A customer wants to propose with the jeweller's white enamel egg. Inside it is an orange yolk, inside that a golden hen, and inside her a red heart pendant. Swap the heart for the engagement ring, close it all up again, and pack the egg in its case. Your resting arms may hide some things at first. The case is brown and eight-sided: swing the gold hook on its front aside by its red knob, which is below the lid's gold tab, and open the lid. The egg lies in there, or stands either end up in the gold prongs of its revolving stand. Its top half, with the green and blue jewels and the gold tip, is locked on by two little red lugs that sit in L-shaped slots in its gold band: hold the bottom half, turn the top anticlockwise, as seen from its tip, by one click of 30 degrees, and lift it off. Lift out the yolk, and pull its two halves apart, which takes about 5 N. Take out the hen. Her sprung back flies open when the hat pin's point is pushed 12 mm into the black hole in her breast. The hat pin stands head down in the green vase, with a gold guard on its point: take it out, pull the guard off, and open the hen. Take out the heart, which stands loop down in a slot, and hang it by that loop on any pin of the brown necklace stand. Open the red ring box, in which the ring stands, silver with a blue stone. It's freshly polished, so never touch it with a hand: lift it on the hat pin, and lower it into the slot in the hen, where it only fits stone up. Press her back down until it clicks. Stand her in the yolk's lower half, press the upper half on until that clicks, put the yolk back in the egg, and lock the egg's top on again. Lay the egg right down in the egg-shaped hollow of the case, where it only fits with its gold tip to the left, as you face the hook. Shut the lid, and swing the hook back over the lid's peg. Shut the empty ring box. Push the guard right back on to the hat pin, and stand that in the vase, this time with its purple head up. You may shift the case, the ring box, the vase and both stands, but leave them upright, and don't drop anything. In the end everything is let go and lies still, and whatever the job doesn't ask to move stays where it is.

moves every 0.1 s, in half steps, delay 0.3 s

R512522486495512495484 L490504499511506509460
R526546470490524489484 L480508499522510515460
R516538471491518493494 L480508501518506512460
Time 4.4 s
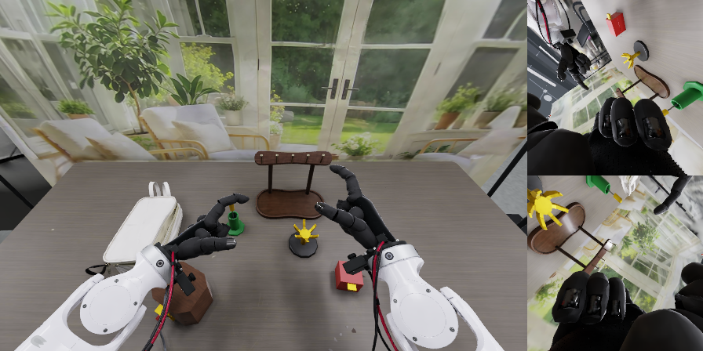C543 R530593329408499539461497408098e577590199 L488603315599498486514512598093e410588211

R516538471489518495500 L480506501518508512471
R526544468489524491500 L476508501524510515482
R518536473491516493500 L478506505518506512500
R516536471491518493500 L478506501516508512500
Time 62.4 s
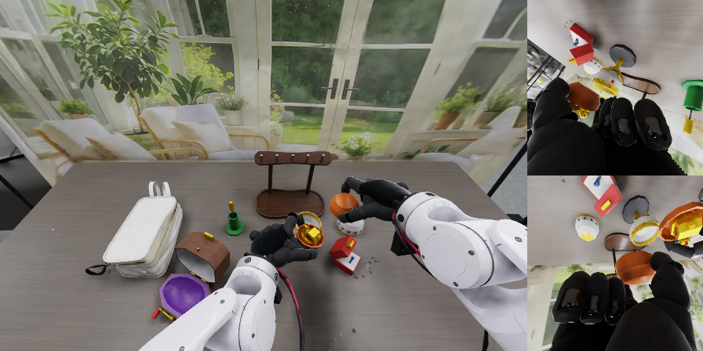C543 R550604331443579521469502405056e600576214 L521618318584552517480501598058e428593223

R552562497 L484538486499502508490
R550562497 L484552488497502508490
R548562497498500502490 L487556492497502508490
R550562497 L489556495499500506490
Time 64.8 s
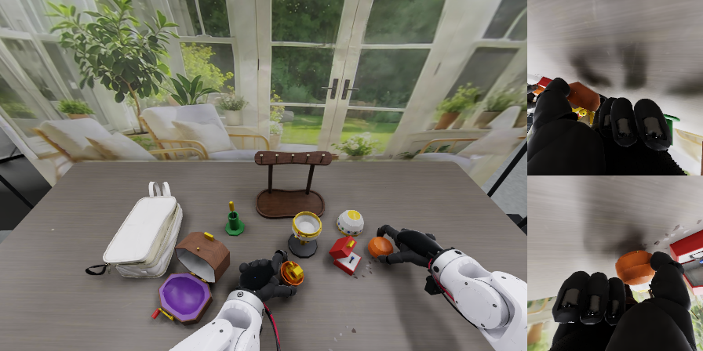C543 R584648331441578518469499405055e597578215 L512649312574566512481503598058e428593219

R495502497
R494502497
R496502499
R498502498
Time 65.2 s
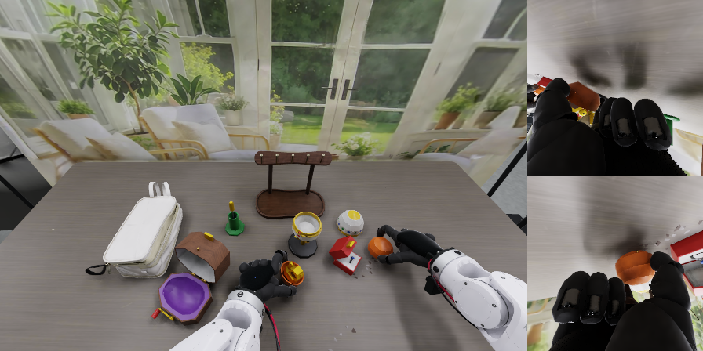C543 R584648331441578519469499405055e597578215 L512649312574566512481503598058e428593219

hold
hold
hold
R500506500 L500506500500500502490
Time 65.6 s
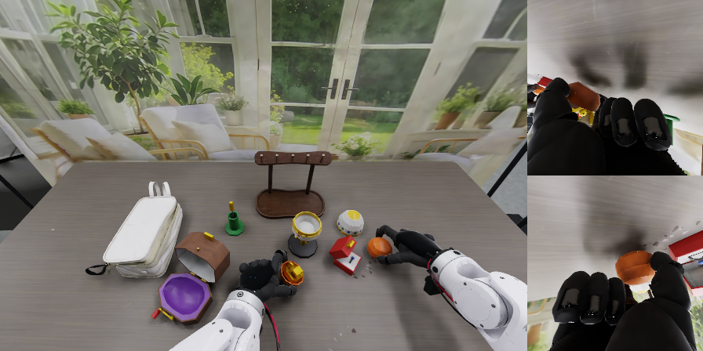C543 R583648331440578518470499405055e596579216 L512649312574566512481503598058e428593219

R500512500 L500512500
R500508500 L500508500
R500506502 L500508500
R501510504 L500512500
R500508502500500502525 L500512498498500502520
R500504500500500502525 L497510496498500502520
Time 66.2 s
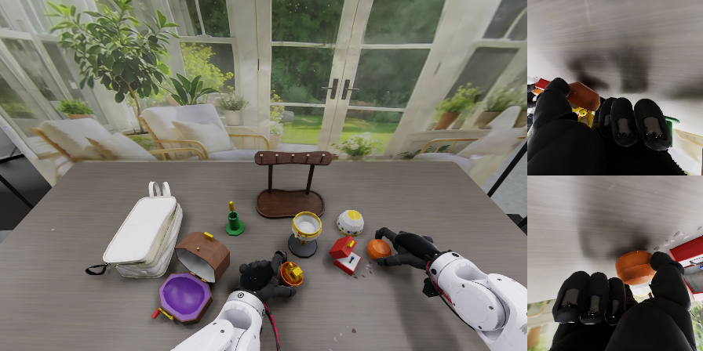C543 R583650330440578518470499405055e596579216 L512650312574567513481503598058e428593219

R500504498500500500521 L495510495498500502517
R500500500500500500505 L497506496
L499504496
L499504496
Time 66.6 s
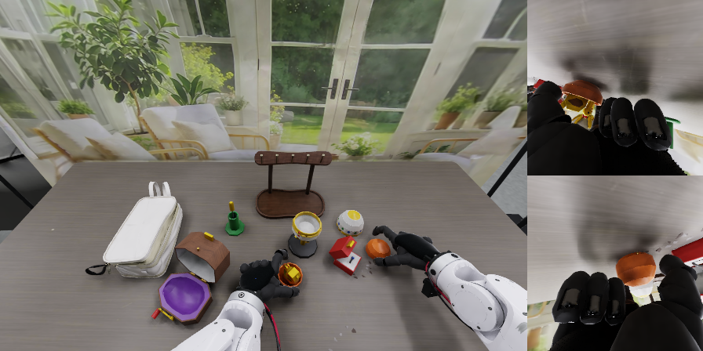C543 R583651331440578518470499405075e595579217 L512651313573567513481502598072e429594220

L499504496
hold
hold
hold
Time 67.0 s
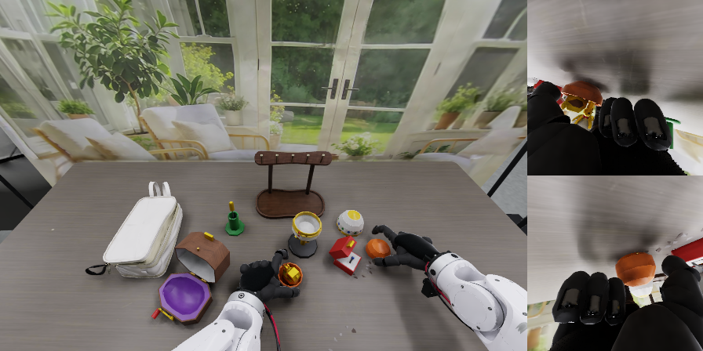C543 R583651331440578518470499405076e595579217 L512651312573567513481502598072e429593219

hold
R510476499 L496474499
R520452495 L494450499
R528436496 L492428503500502502500
R525438494 L490426503501506506500
R499452482497504494471 L484424516502512512460
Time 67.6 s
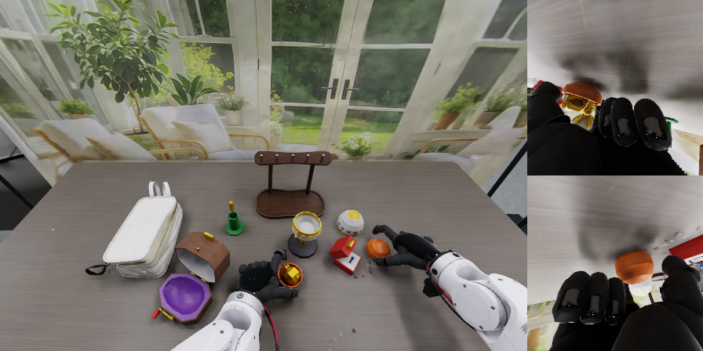C543 R585646330439577518470498405076e597578215 L511648312573568512481503598072e426593220

R474466471494506489471 L480426527502516516460
R455476466494504489488 L474428534504514518482
R447478465495506491500 L473432536504514518500
R440480462495506491500 L469436539504516518500
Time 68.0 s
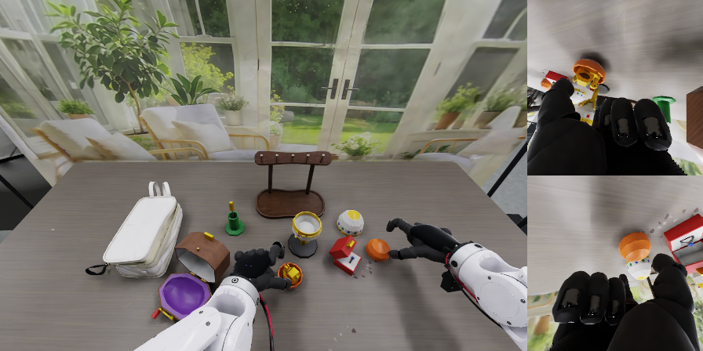C543 R585637327443580518466497406047e602574209 L507635313567574506488504599031e418590224

R432480459495504491500 L468436545504518518500
R432482461493504491500 L466444547504518518500
R430482461493504491500 L463448552504516516500
R430482463495504491500 L461452554504516516500
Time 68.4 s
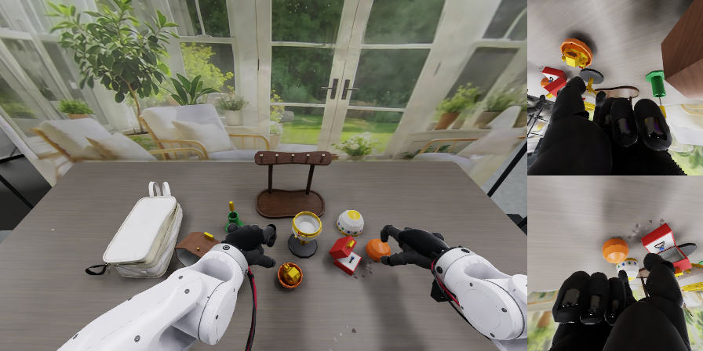C543 R575633320450585517461496408047e603573203 L501624320557582499498502600031e411584233

R426484464495506491500 L458462558506516515500
R423486466494506489500 L456470563506516517500
R419486471495504491500 L454476561504516518500
R418488479497504490500 L455484565504516516500
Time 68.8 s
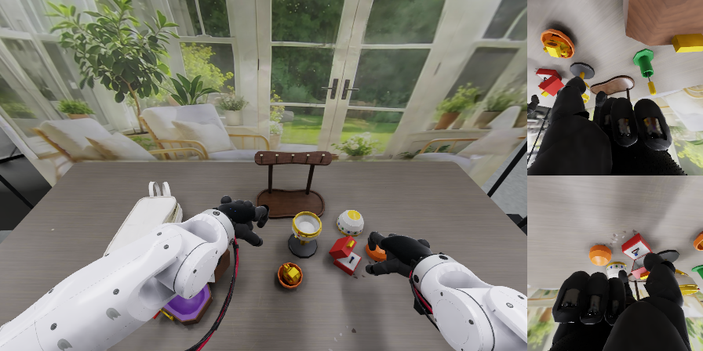C543 R563630313458590515456495410047e602574201 L494616329547588495511500599031e407577242

R419492483496506488500 L453494567504516514500
R417494485494506489500 L453500565504516514500
R415500498494504489500 L456504563504518514500
R414506508494504489500e422550545 L458508562504520514500
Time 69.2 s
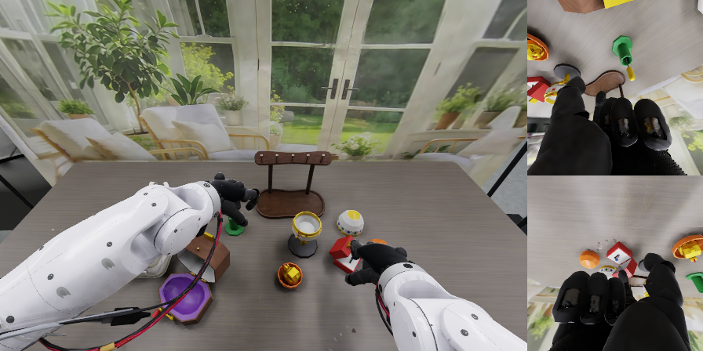C543 R549629307468594513450495413047e597578205 L485615341536593491524500597031e406571249

R417512512494506487500e404554536 L460508562504518514500
R423520513495506491500 L475502538501508508500
R434520519495506491500 L494496515
R452518521497506490500e418526518 L506498501
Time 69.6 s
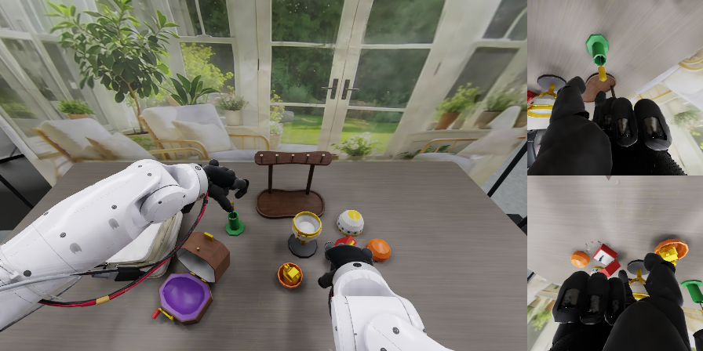C543 R535631307479597510446497416047e585586214 L477617352525596489537501593031e407567255

R458512518497504494500e421524501 L506498501
R469514508495504497500 L504498499
R477510507497502496500 L504496499
R481506509497502494500e455508498 L504496499
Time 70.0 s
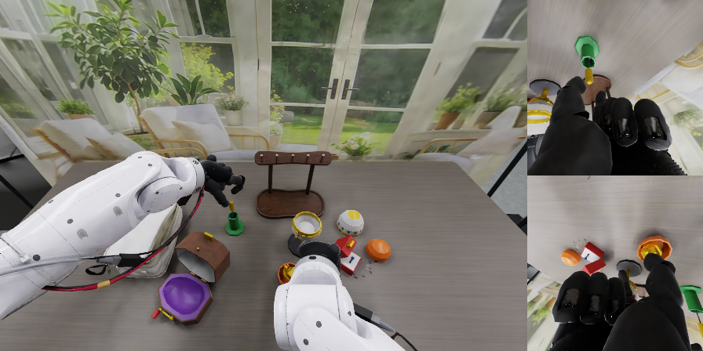C543 R525634311486599508443499418047e570591219 L475617354523597489537501593031e408565257

R483504506e451510493
R482508503498502498500
R486508504497502496500
R485506506
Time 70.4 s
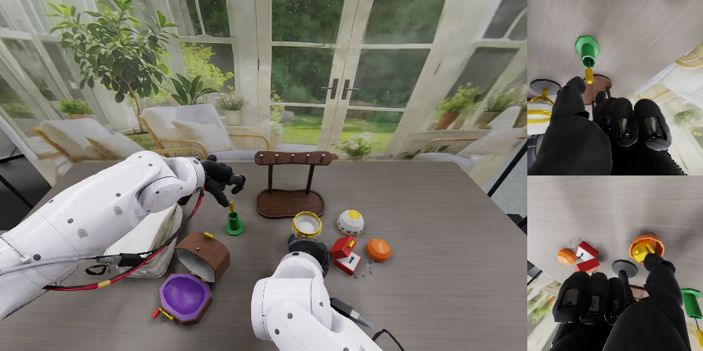C543 R521636312489599506442499419047e562593219 L476617354524597489537501593031e408565257

R485502508499502496500e463504495
R493500505e471504492
R494504499
hold
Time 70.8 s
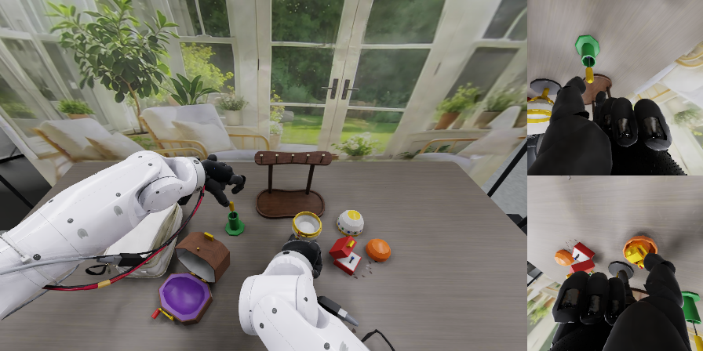C543 R519637313493600506441500419047e557594219 L476617354524597489538501593031e408565257

hold
hold
hold
R500512500 L502514500
